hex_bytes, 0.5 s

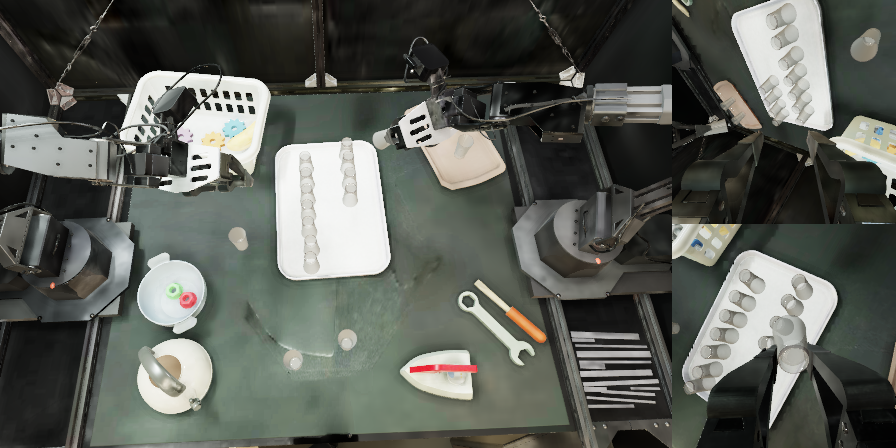R 106 649 462, -53 77 35, 78 28 56, 26. L -157 628 354, 58 75 32, -82 54 21, 51. Camera 842, 0 91 41, 100 0 0

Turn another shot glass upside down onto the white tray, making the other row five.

66F69C9036176BC99FAB1AA59537FD5FF7D7899241
